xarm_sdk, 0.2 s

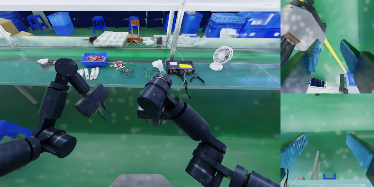R 452 -63 116, 10 -1 -99, 6 100 0, 61. L 490 188 119, -21 -42 -88, 90 -43 -1, 31. Base. Head 0 46. Camera 151 2 652, 69 1 -72, 1 -100 -1
right.set_servo_cartesian([451.7, -63.3, 116.1, 180.0, 5.9, 176.7])
right.set_gripper_position(560)
left.set_servo_cartesian([490.0, 188.0, 119.1, -179.7, 28.2, 64.9])
left.set_gripper_position(285)
base.move(0.0, 0.0, 0.0)
head.move(0.0, 46.0)

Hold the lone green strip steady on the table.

right.set_servo_cartesian([451.5, -63.2, 116.0, 180.0, 5.9, 176.7])
right.set_gripper_position(551)
left.set_servo_cartesian([490.0, 187.9, 119.0, -179.6, 28.2, 64.9])
left.set_gripper_position(282)
base.move(9.9, 0.0, 0.0)
